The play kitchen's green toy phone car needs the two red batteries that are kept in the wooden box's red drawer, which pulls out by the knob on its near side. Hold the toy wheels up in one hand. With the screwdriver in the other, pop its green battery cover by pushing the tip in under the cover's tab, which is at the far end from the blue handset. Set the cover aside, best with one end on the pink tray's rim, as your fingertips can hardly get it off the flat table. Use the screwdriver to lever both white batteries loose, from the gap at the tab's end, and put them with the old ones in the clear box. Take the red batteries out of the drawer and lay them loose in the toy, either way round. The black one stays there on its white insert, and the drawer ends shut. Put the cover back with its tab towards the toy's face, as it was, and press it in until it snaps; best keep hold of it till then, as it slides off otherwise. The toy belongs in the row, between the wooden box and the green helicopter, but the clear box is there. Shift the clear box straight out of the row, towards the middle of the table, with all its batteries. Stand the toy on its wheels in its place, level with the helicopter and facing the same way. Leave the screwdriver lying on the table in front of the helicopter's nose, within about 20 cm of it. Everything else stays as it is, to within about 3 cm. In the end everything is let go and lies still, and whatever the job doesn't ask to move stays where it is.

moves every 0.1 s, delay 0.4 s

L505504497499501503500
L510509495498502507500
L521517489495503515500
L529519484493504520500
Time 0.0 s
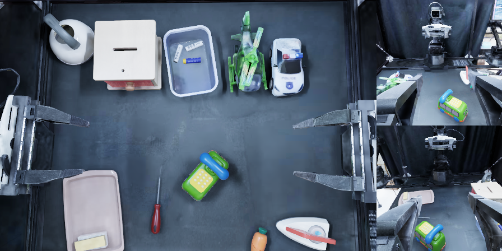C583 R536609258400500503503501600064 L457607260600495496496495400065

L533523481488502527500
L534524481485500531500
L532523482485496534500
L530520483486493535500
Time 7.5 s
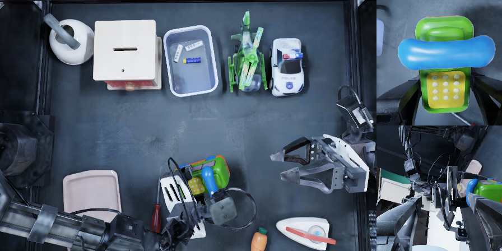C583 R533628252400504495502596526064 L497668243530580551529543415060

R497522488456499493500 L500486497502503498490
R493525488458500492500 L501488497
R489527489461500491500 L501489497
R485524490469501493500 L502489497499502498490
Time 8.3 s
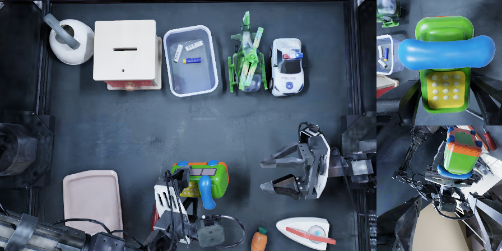C583 R528646246401511489516563424064 L496662244540573556518554418060

R495499496
R498496497
R499496497
R499496497
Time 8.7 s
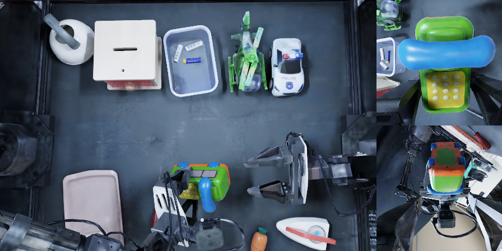C583 R523652244402513488518555418064 L497660243542572555517553417060

R499496497
R499497499
R499497498
R500498499
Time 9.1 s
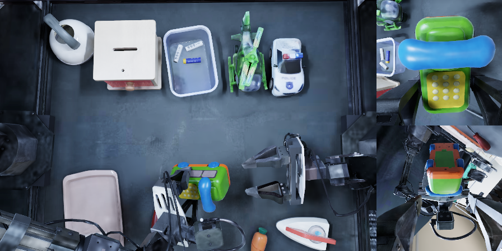C583 R523652244402513488517555418064 L497660243542572555518553417060

hold
hold
hold
hold
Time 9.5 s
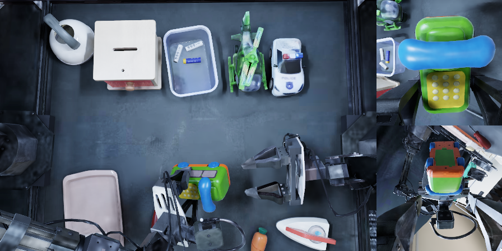C583 R523651244402512487517555418064 L497660243542572555518553417060

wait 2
R494501498498498499500
R488503497497496498500
R483504498498497498500
R481506499499498498500
R480506498
R479505499
R478506498
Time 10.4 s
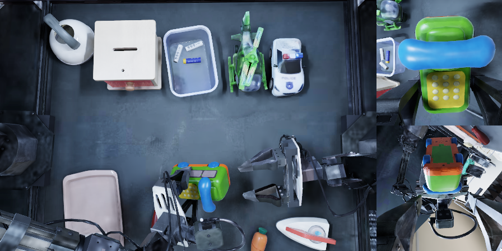C583 R520651242402512483521553418064 L497660243542572555518553417060

R477506499
R474506498
R472506497
R477505497
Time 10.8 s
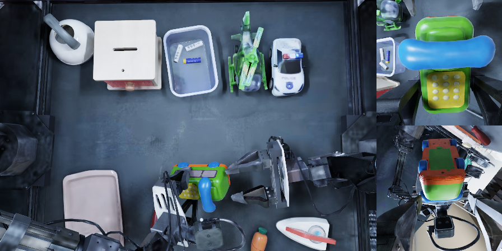C583 R512652241403513481522552418064 L496660243542572555517553417060

R483504498
R490503500
R495502500
R498502501
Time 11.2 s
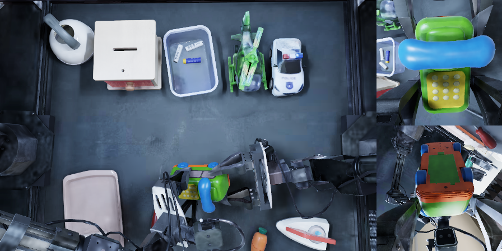C583 R504653240403513482522552418064 L496660243542572555517553417060

R499501501
R499501501
R499501501
R499501501
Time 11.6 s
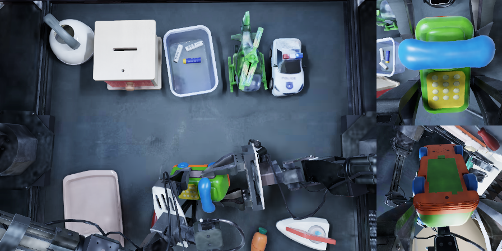C583 R502654240403513482522552418064 L496660243542572555517553417060

hold
R499500500500500500460
R499500500500500500460
R500501500500500499460
R500501500500500500460
R500500500500500500460
hold
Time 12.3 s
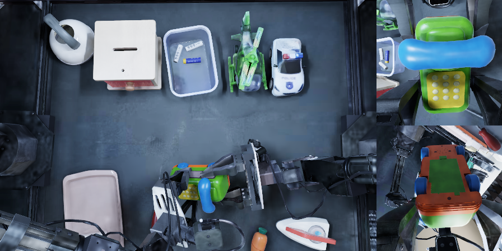C583 R502654240402513482522552417059 L496660243542572555517553417060

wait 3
L500500500501500500514
L501499500500500500505
hold
hold
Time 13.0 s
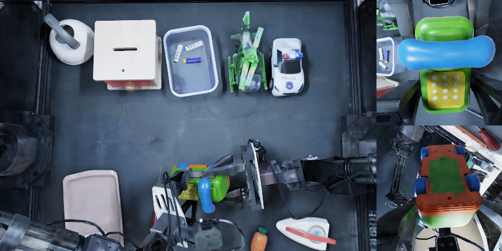C583 R502654240402513482522552417059 L496660243542572555517553417060

hold
hold
L496495494
L492489490
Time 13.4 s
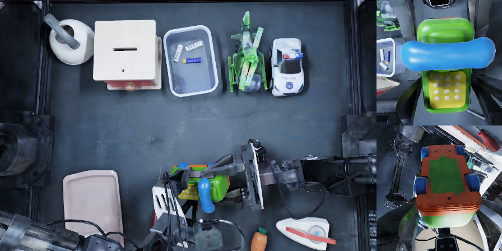C583 R502654240403514482522552418059 L497660243542572555517553417064

L486479481
L482472474500499500500
R501502499 L478475466499494497500
R501501499 L476482462498488494500
R501501499506498500490 L474497460496480490500
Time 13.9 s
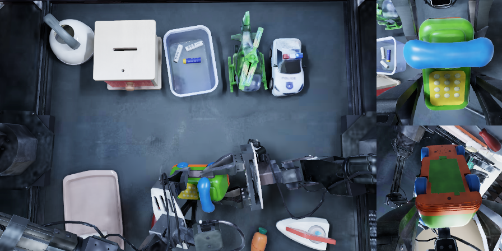C583 R501654240402513483522552417059 L495657241541572556518553417064

R502501498511497501490 L475510459495474487500
R502502498523494501490 L477523463495469486500
R503501497533491502490 L479526468495467485500
R505501497541488502490 L481527471495465485500
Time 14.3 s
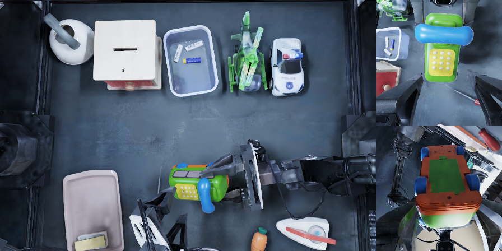C583 R502654240403514482523554419060 L488648230539571559535547419064

R506500498544488502490 L481527471495465485500
R507502498545488501490 L480528470495466486500
R509504498545488500490 L478529468495467486500
R510506497545487499490 L478533469496473489500
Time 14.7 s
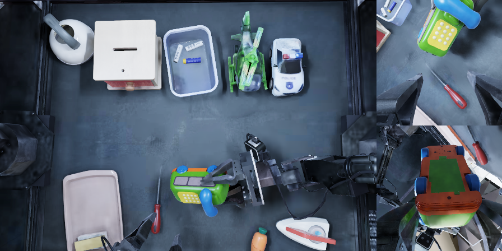C583 R503656237405521477530580448060 L481653218527570567575528440064

R510509495545487499490 L478535471497477491500
R510510496545488498490 L483540482498485495500
R509511497544488498490 L487542492499490498500
R507509498541489497490 L492538501500495500500
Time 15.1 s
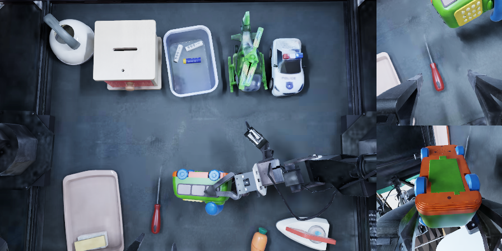C583 R506659236409535479535594508060 L476661208512571569597506476064

R505508499538490497490 L493533506502499502500
R503506499536491497490 L493523506503500503500
R501506500536492498490 L494516506503500503500
R500507501534493497490 L494511505502500503500
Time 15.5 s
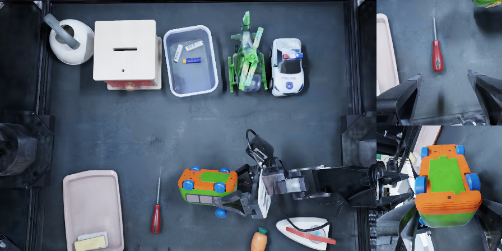C583 R510665235414550489532569565060 L473672203507574567600497492064

R499509502532493497490 L494510505502500503500
R498508502525495497490 L494510504502500503500
R497508502519497498490 L495509504502499503500
R496509501509500500490 L495507503502500502500
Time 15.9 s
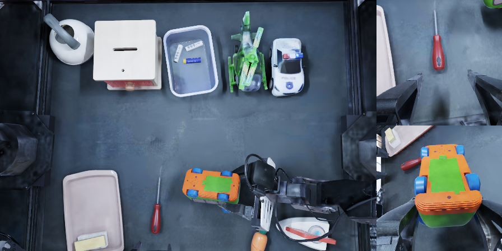C583 R512669236417556504522526594060 L473675204508574567600497491064

R495512500 L496505503
R496511499 L498502501
R496509498
R496503498
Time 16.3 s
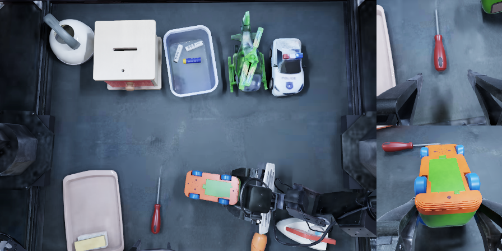C583 R513674237419557515517498599060 L472677204506573568600499492064

R497502497
R498501498
R498501498
R499502498
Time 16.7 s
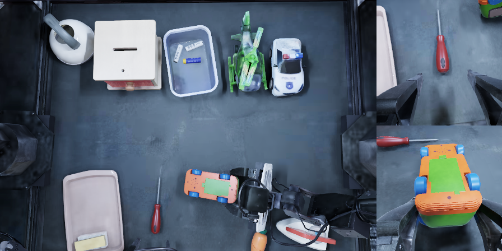C583 R512677237419556516518498598060 L471678205506573569600500492064

R499501498
R499501498
R500501498
R500501498
hold
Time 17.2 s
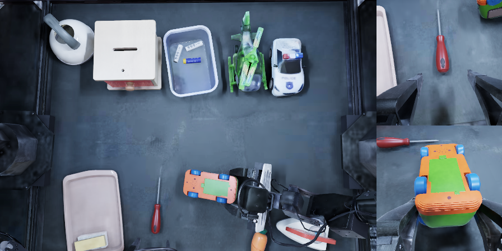C583 R512677237419556516518499598060 L472678205506572569600500492064

hold
L500506505500499500480
L500511510500499500480
L501517516500500500489
L502521522
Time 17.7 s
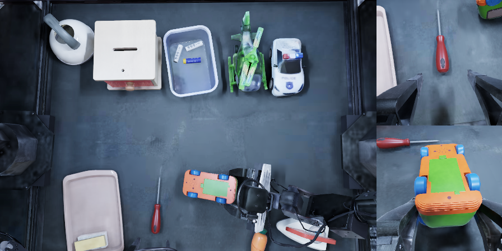C583 R512677237418556516518499598060 L472678205506572569600500492064

L503518520
L503513516
L502509511
L501507508
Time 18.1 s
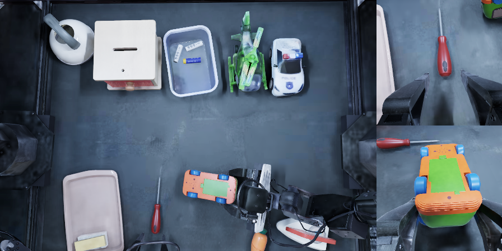C583 R512677237418556516518499598060 L471684210506572569600500492045

L501504506
L501501504
L501501503
L501501503
